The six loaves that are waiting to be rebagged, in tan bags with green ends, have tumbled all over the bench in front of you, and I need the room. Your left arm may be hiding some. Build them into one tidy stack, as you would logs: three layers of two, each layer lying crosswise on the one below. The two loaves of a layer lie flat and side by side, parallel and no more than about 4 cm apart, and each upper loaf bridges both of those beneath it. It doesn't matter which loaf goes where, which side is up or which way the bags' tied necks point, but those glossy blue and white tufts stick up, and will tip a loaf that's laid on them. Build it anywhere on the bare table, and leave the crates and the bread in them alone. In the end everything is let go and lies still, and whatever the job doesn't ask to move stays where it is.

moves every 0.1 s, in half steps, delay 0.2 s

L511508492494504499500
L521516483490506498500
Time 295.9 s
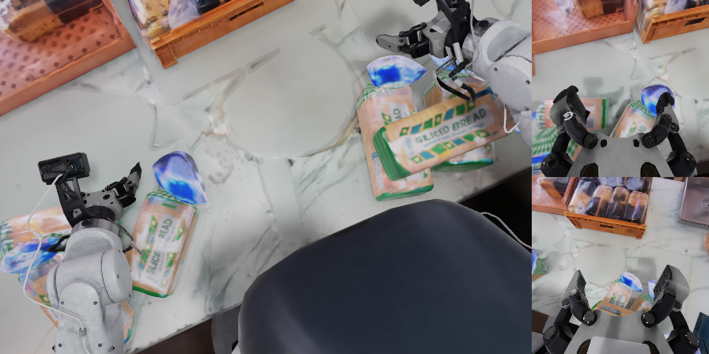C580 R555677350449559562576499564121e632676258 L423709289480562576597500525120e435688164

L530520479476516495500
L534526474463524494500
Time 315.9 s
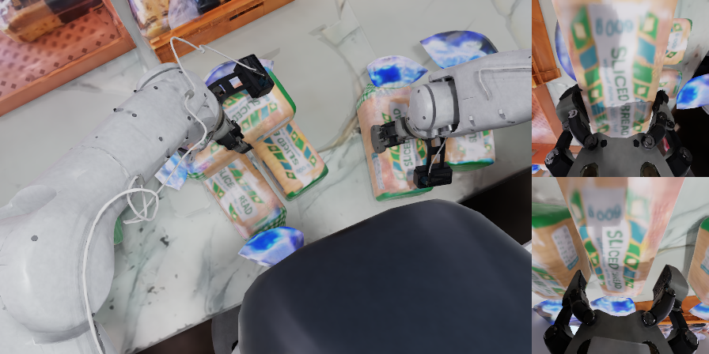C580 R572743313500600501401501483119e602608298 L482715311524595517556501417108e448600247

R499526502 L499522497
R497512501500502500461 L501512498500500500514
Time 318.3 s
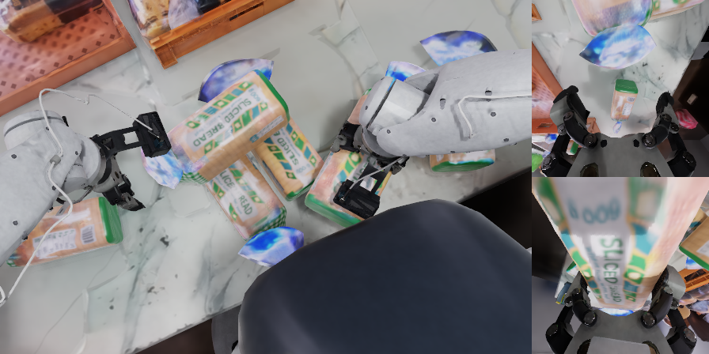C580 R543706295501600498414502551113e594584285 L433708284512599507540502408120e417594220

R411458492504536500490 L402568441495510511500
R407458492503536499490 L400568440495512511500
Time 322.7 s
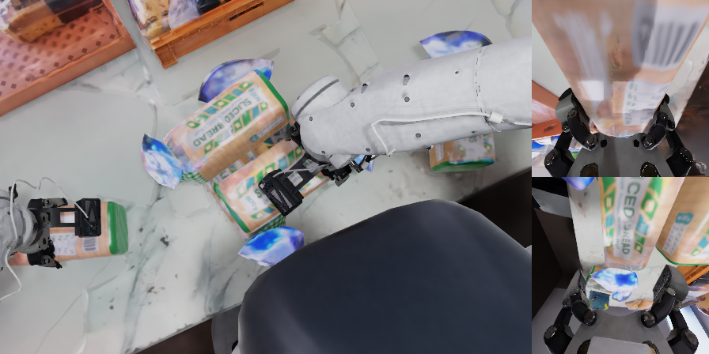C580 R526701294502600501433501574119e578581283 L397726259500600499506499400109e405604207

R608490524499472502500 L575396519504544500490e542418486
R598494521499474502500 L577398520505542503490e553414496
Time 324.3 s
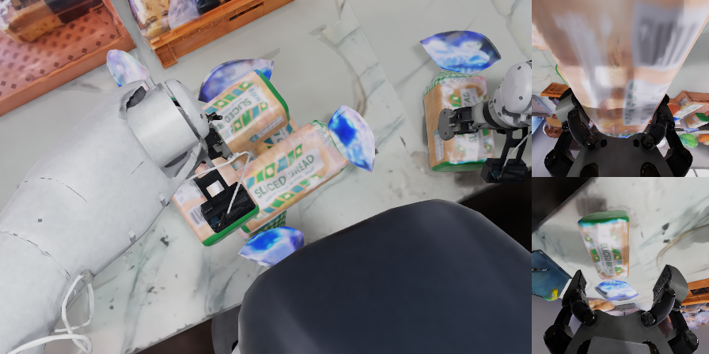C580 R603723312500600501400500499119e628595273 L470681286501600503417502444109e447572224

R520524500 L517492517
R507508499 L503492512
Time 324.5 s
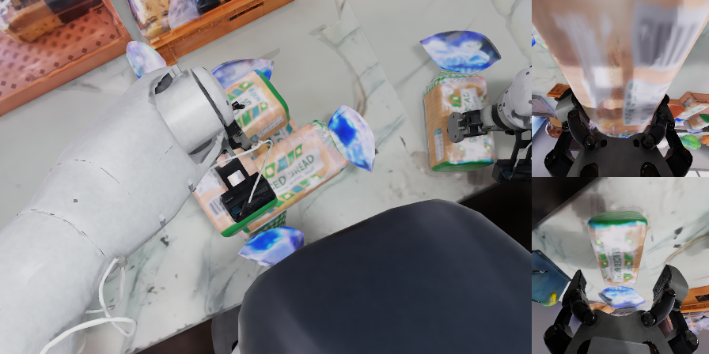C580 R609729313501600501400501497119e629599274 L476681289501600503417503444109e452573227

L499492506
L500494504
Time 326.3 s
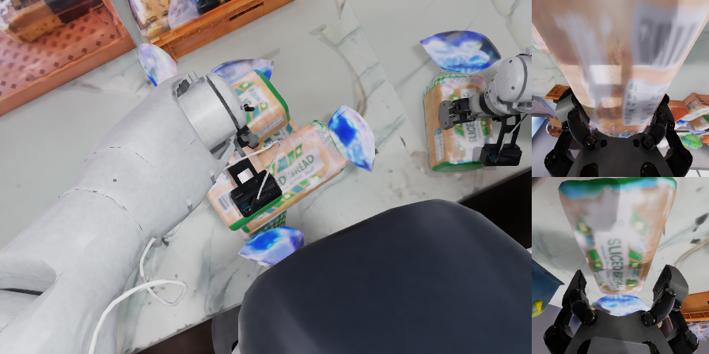C580 R609742323500600501400500497119e632614281 L478691292500600505417503444109e457576232

R501524498 L500522496
R501512498498498499461 L499512497499500502514
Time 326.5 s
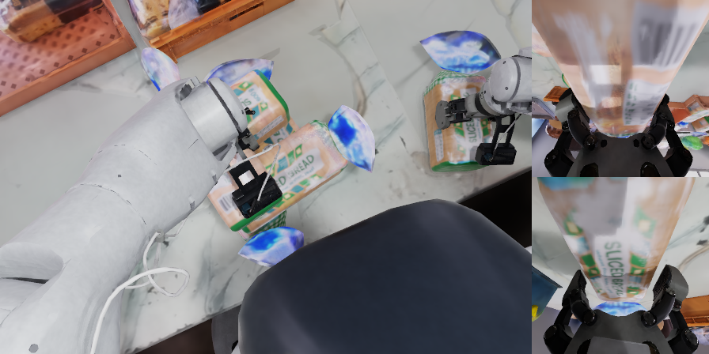C580 R609746324501600501400501498119e631618283 L478694291500600505417503444109e457577234

R499506497498498499460 L499506497499500502512
R499502497500500500464 L499502497500500500510
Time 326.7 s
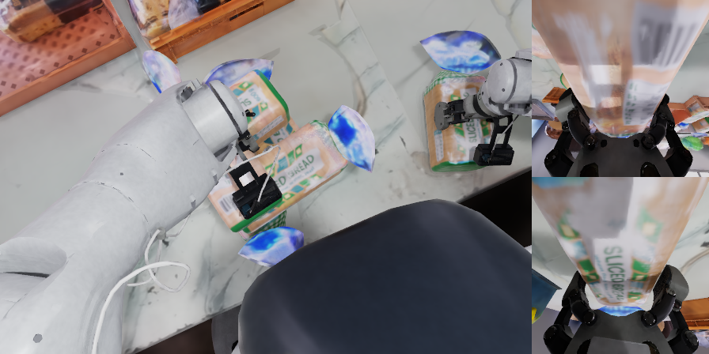C580 R609748324501600501400501498118e631619283 L478695291500600504417503444109e457578234

R499502497500500500466
R499502497500500500467 L500504496
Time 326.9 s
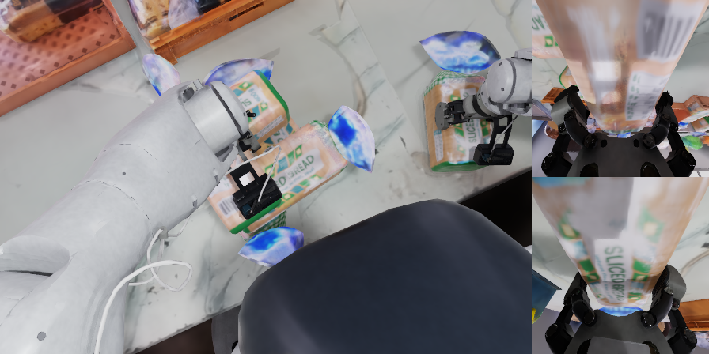C580 R610748324501600501400501497114e631620284 L478695291500600505417502444119e457578235

R499502497500500500467 L500504496
L502504496
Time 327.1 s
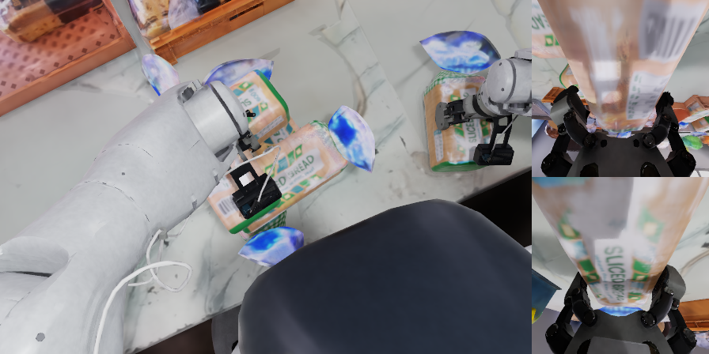C580 R610748324501600501400501497113e631620284 L478695291500600505417503444120e457578234

R499486497 L501494498
R499468497 L501484498
R480432500 L500466500
R461402508502498501490 L499454502
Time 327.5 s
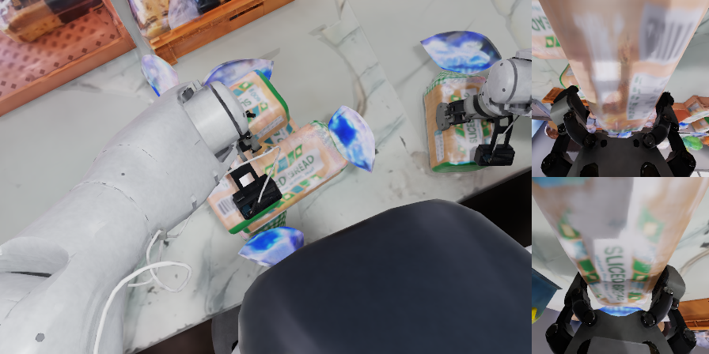C580 R610746323501600500400501498113e631617282 L478695291500600504417502444120e457577234

R440380510504488502490 L496444503
R433374506504482500490e466402478 L493438501
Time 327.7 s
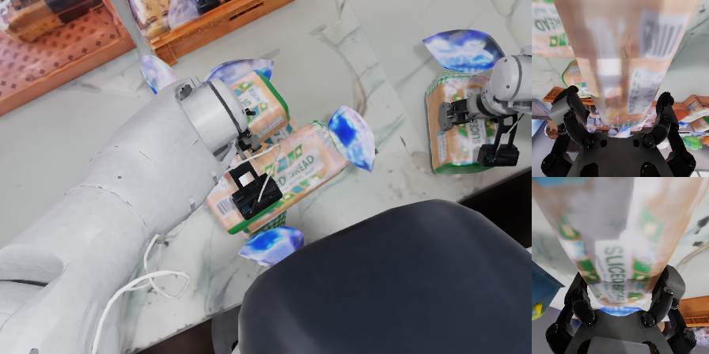C580 R606737323501600499400501497113e631611281 L478690291500600504417502444120e457575232

R427372506507478499490e460404473 L478438494
R428374504507476499490 L466442488
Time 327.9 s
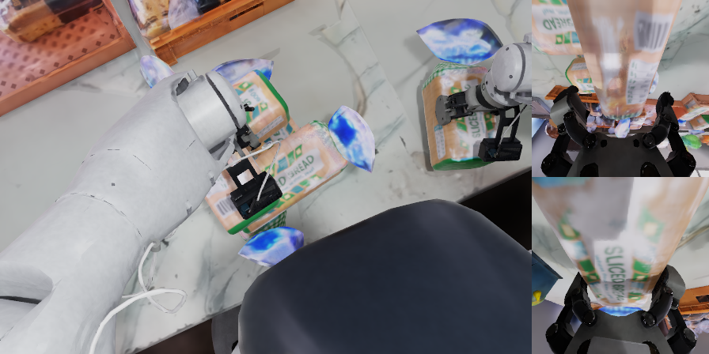C580 R601728323501600500400501493113e629605279 L478686290500600503417502444120e457573229

R424376502504476500490 L452452480
R420378502506476501490 L444460478e485476456
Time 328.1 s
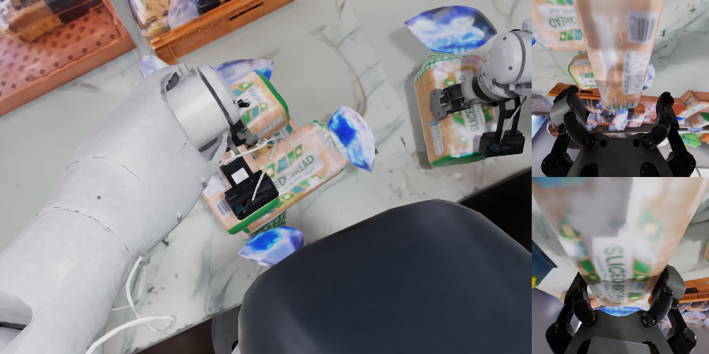C580 R592713322501600501401501484113e624594275 L474679289501600504417503445120e455570224

R415382502507474499490 L436472472e478480457
R410384498507474499490 L427480468
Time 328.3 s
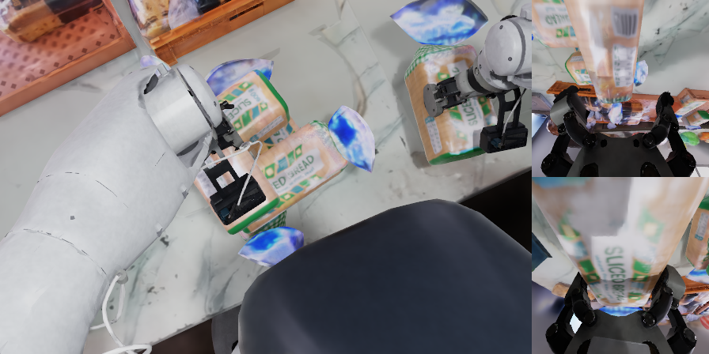C580 R587704322501600502403501478113e622589272 L471676287501600504417503445120e454568221

R403392495508476502490 L422490464
R397398490506476501490 L419494465
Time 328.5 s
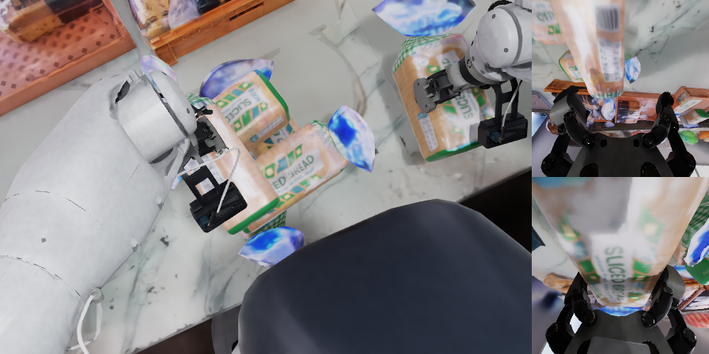C580 R578692321501600503405502469113e619583269 L464673285500600504416503445120e452566217

R386418484506474501490e441458490 L418500464
R378432483506474501490e430462498 L418502462
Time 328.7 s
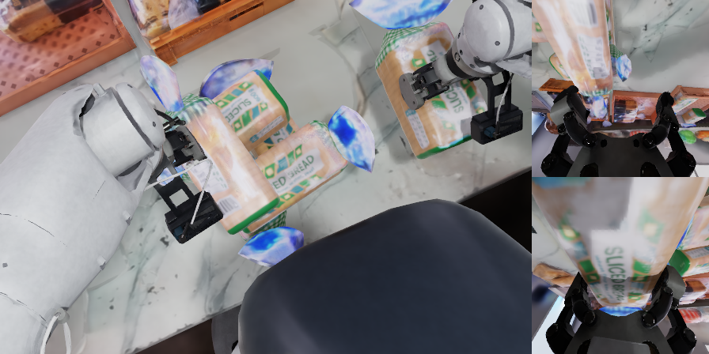C580 R568682320500600504408502462113e615579267 L456672281500600504416503445120e448565212

R374448477504480500490 L417504461
R370454477504488500490 L418502462e453508458
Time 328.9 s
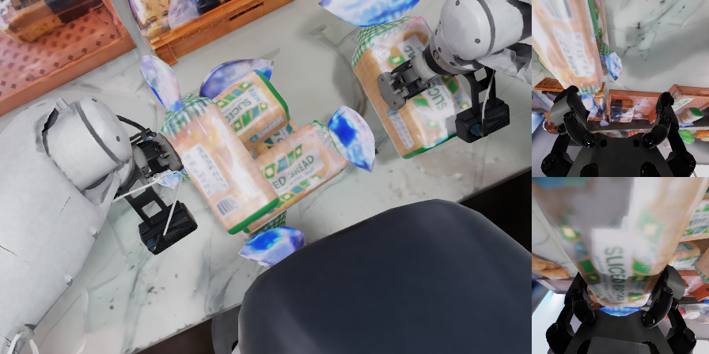C580 R556674318499600506411502454113e609575266 L448672277500600504416503445120e444565209

R366458475503492499490 L424502465e456510462
R364462474 L431502468
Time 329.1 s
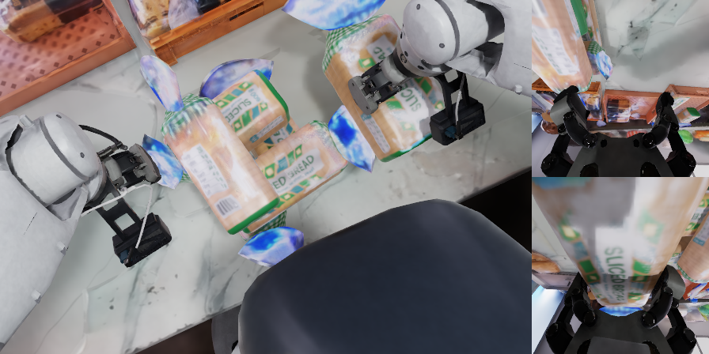C580 R544669315498600507414502449113e602572267 L439673274500600504416502445120e440565205

R373466479 L439502474
R384470479 L450500479
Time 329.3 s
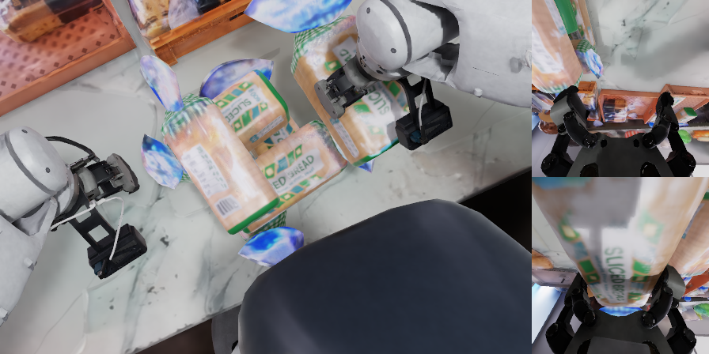C580 R527664312498600507415502447113e590570268 L430673269500600504416503445120e435567200

R414478486 L465500486
R439486489 L472498489
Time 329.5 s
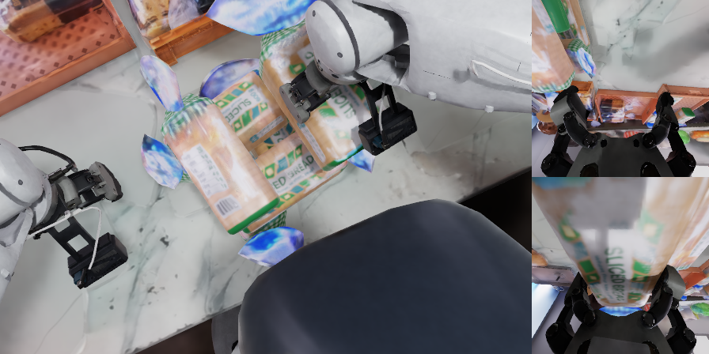C580 R518662310498600507415503447113e584570269 L426674267500600504417503445120e434567199

R471492495 L485498495
R488496497 L494498499
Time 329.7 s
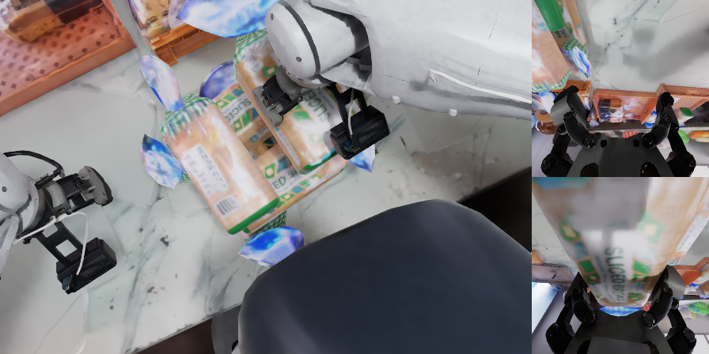C580 R510660309498600508416503447113e578570269 L423674266500600504417503445120e433567197

hold
R497498501
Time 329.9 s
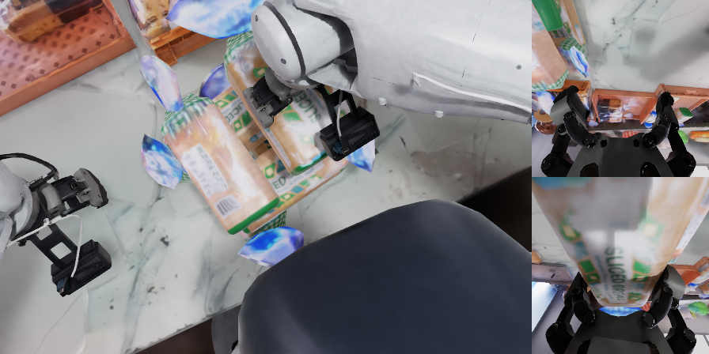C580 R508660308498600508416503446113e576570269 L422674266500600504417503445120e433567197

R497498501
R497496501
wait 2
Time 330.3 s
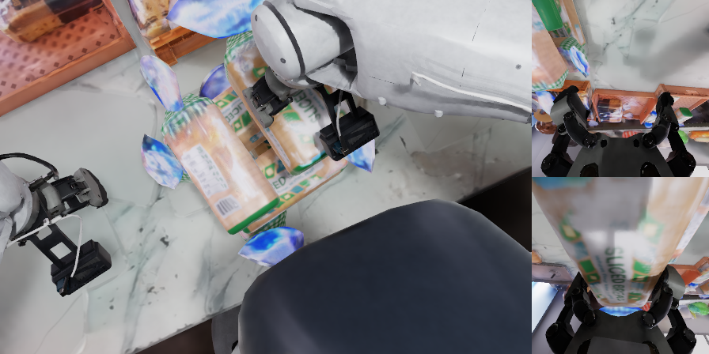C580 R508660309498600508416503447113e576570269 L422674266500600504417503445120e433567197

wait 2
R498512499
R496526498
R496548494
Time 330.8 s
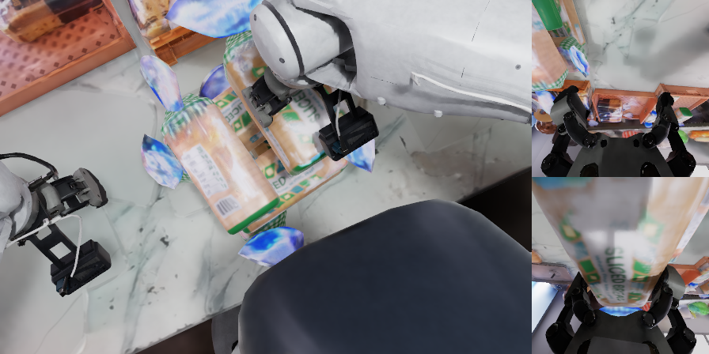C580 R507659309498600508416503447113e575570270 L422673266500600504417503445120e433567197

R496560494
R499570493
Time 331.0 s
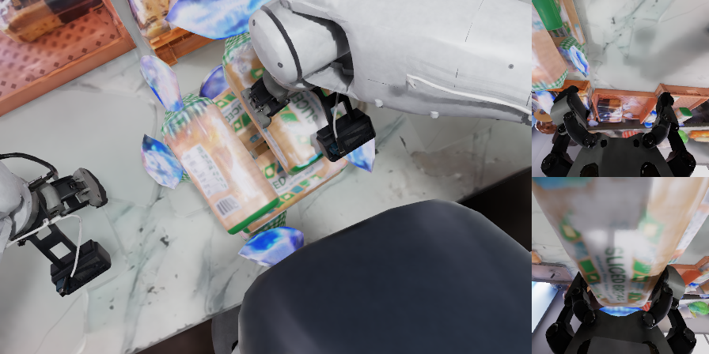C580 R507662309498600509415503447113e575571271 L422673266500600504417503445120e433567197

R503576495
R504580495
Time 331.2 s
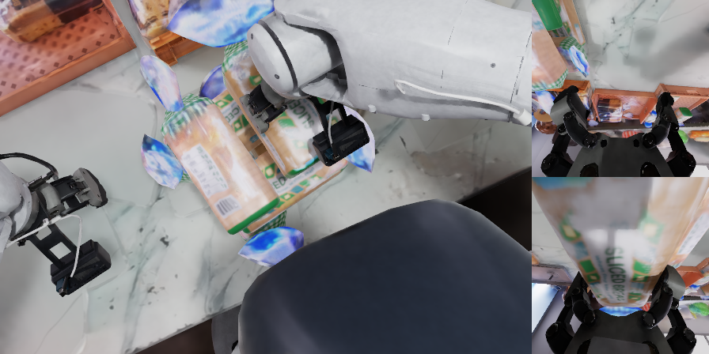C580 R506669309498600509415503447113e573572273 L422673266500600504417503445120e433567197

R506578496
R506566496
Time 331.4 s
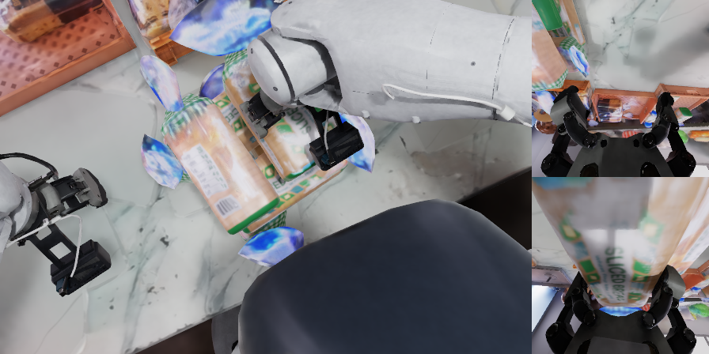C580 R506676308498600509416503446113e572575276 L422673266500600504417503445120e433567197

R506556496
R504540497
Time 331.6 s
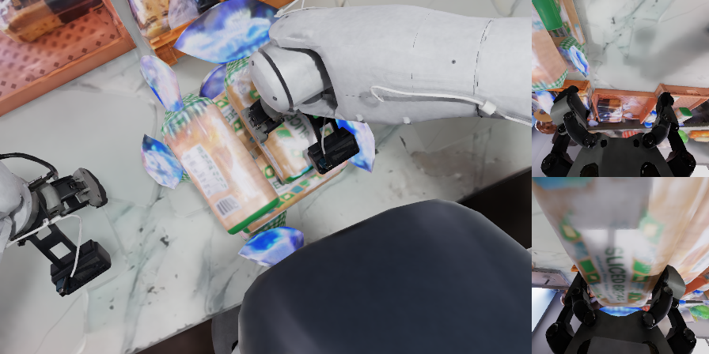C580 R506683308498600509416503446113e570577279 L422673266500600504417503445120e433567197

R504530497
R504516497498500499514
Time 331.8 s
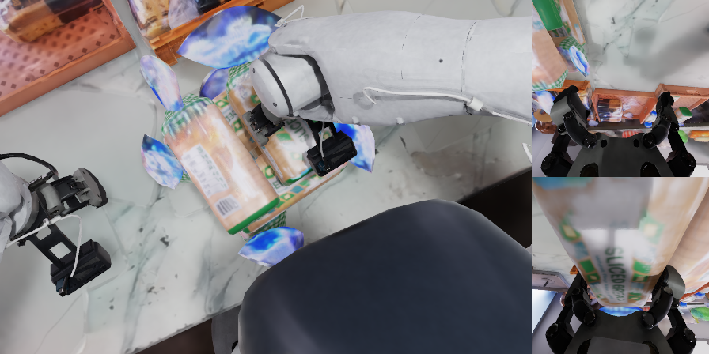C580 R506688308498600508416503447113e569579281 L422673266500600504417503445120e433567197

R504508497498500499508
R501504498500500500506
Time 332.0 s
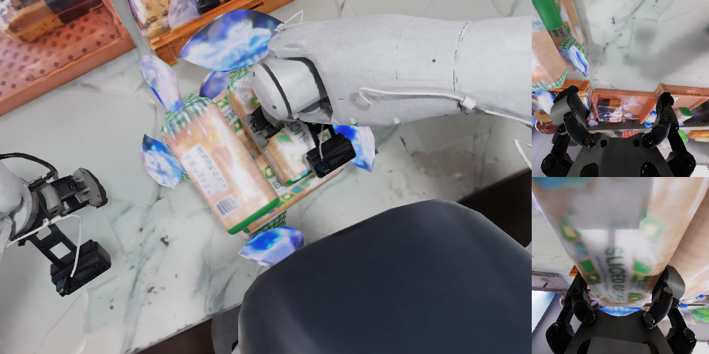C580 R507690308498600508415503447113e568580282 L422673266500600504417503445120e433567197

R502504496
R502504496
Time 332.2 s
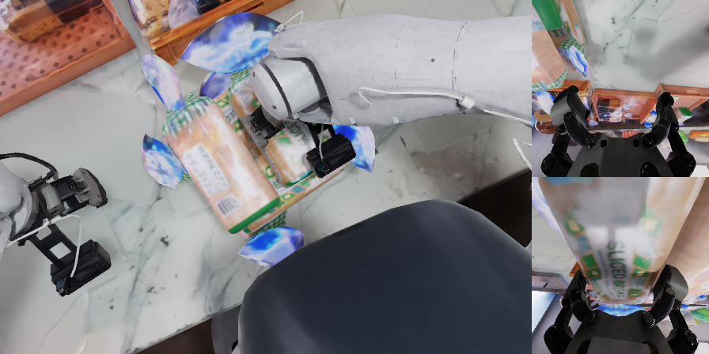C580 R507690309498600508415503447119e568580282 L422673266500600504417503445120e433567197

R502502496
R501486498
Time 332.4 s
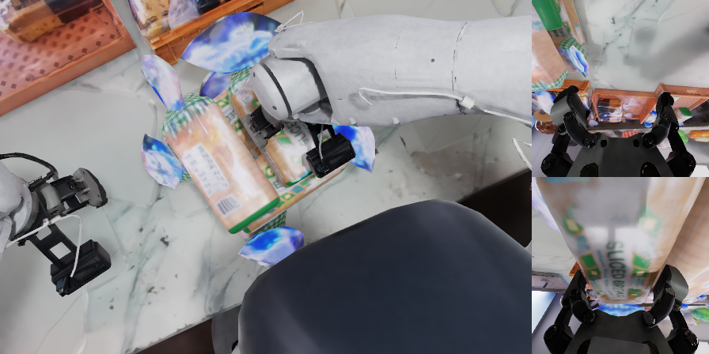C580 R506690309498600508415503447119e568580282 L422673266500600504417503445120e433567197

R501472498
R499446502
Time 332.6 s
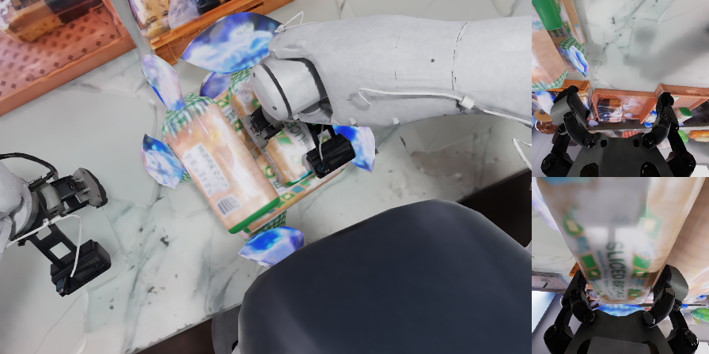C580 R507690308499600508415503447119e569580281 L422673266500600504417503445120e433567197

R500426504
R515422516
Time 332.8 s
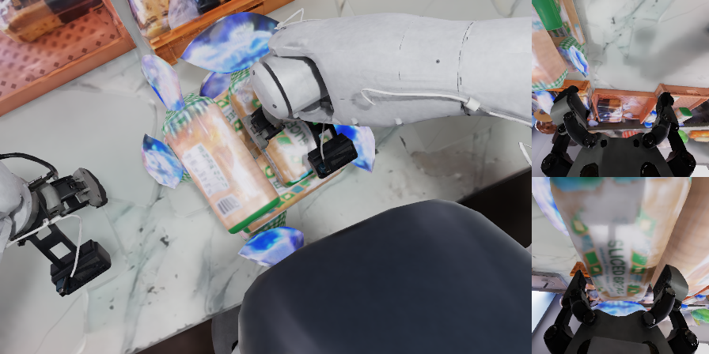C580 R507687307499600507416503447119e569578280 L422673266500600504417503445120e433567197

R532428521
R556442531
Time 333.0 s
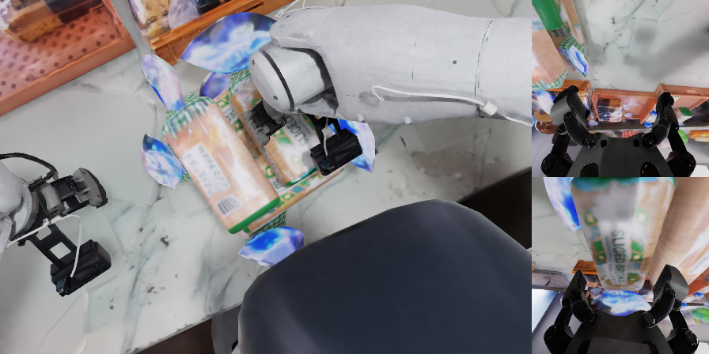C580 R508679308499600507416503446119e572576277 L422673266500600504417503445120e433567197

R571454537
R588474543
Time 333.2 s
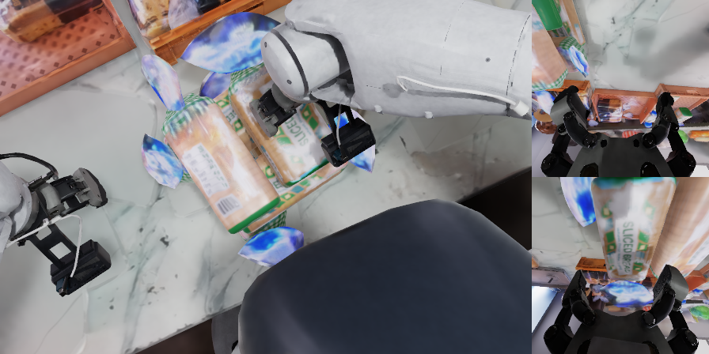C580 R512673310499600508416503446119e576573275 L422673266500600504417503445120e433567197

R596488545
R594496539
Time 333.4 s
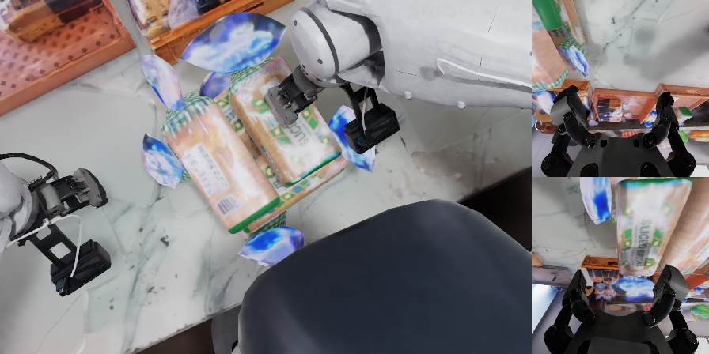C580 R519669314499600508416503446119e583572273 L422673266500600504417503445120e433567197

R585500535e548500487
R561500526e531500490
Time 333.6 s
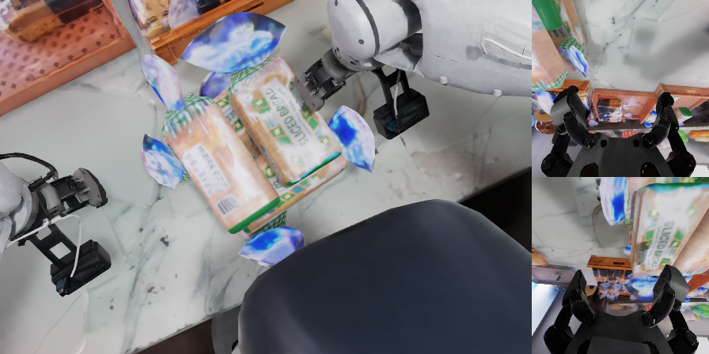C580 R529668319499600508416503446119e589572272 L422673266500600504417503445120e433567197

R544500518
R522500510
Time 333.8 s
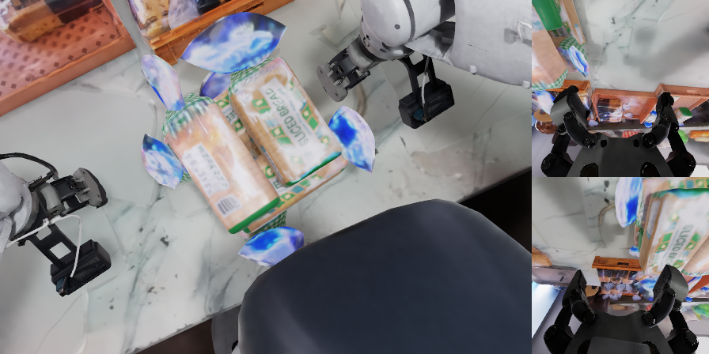C580 R538668322499600508416503446119e594572271 L422673266500600504417503445120e433567197

R507500503
hold
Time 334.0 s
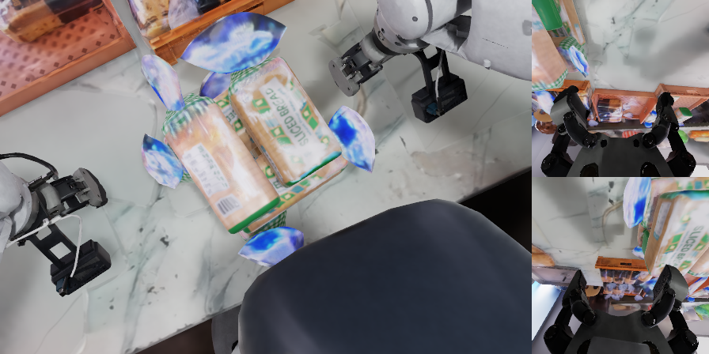C580 R540668323498600508416503447119e596572270 L422673266500600504417503445120e433567197

hold
hold
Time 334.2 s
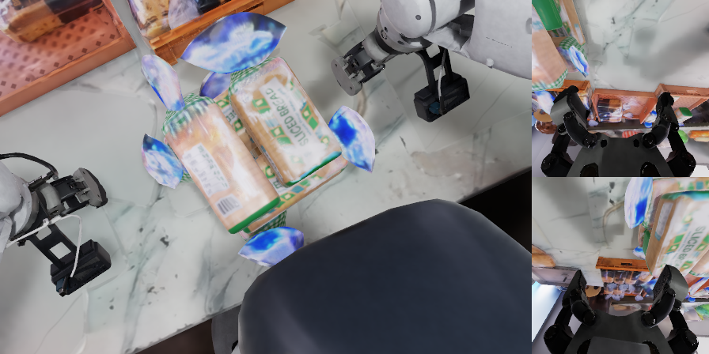C580 R541668324499600508415503447119e596572270 L422673266500600504417503445120e433567197

hold
hold
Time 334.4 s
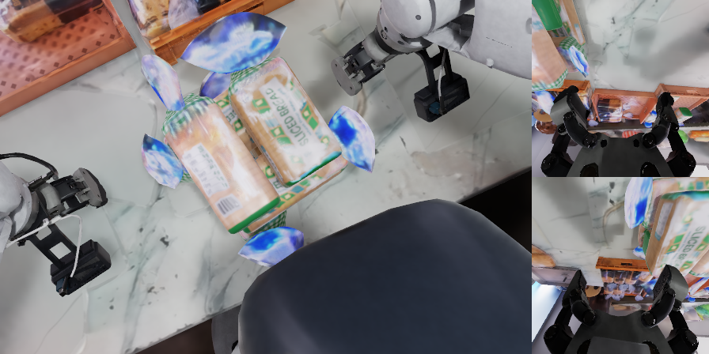C580 R541668324499600508415503447119e596572270 L422673266500600504417503445120e433567197

hold
hold
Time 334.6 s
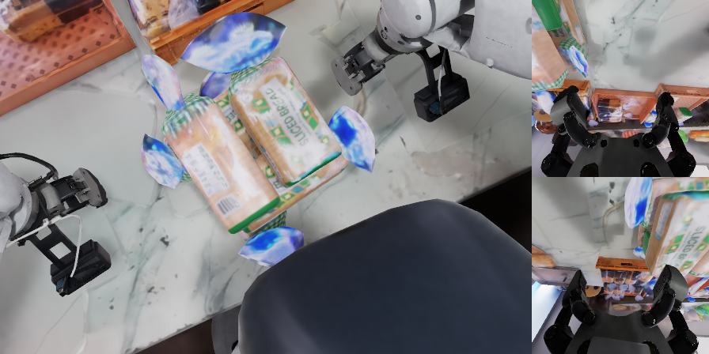C580 R541668324498600508415503447119e596572270 L422673266500600504417503445120e433567197

hold
hold
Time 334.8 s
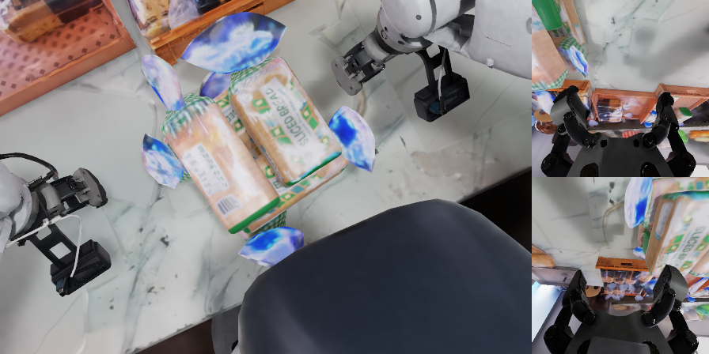C580 R541668324498600508415503447119e596572270 L422673266500600504417503445120e433567197

hold
hold
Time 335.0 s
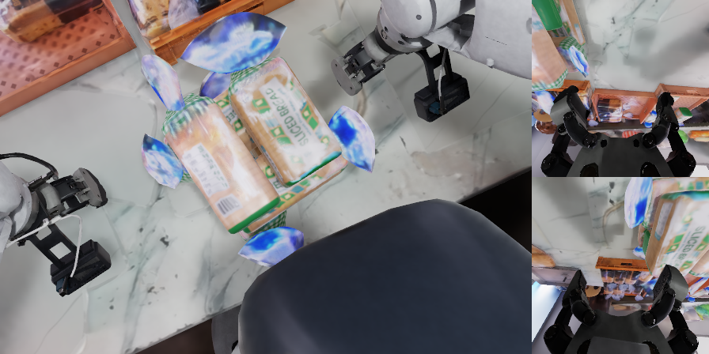C580 R541668324498600508415503447119e596572270 L422673266500600504417503445120e433567197

hold
hold
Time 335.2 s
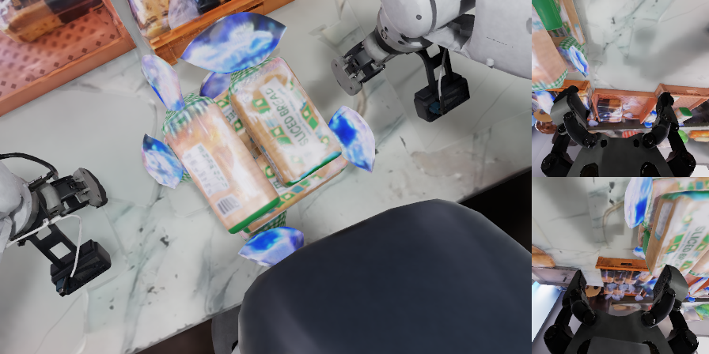C580 R541668324498600508415503447119e596572270 L422673266500600504417503445120e433567197

done
